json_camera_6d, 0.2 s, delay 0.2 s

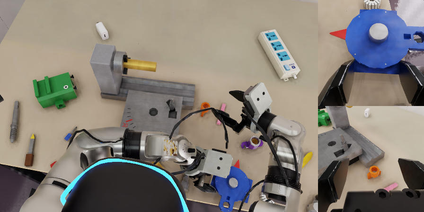R 166 -9 664, -68 -41 61, 70 -61 37, 71. L 144 181 661, 65 54 54, -33 84 -44, 59. Camera 710, 0 -46 -89
{"right": {"position": [0.166, -0.009, 0.664], "rotation": [-0.216, -0.680, -0.700, 0.700, -0.608, 0.374], "gripper": 0.071}, "left": {"position": [0.144, 0.181, 0.661], "rotation": [0.687, -0.102, -0.719, -0.331, 0.837, -0.435], "gripper": 0.059}}

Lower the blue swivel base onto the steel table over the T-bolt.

{"right": {"position": [0.166, -0.009, 0.664], "rotation": [-0.216, -0.680, -0.700, 0.700, -0.608, 0.374], "gripper": 0.070}, "left": {"position": [0.149, 0.177, 0.655], "rotation": [0.670, -0.114, -0.734, -0.330, 0.839, -0.432], "gripper": 0.017}}
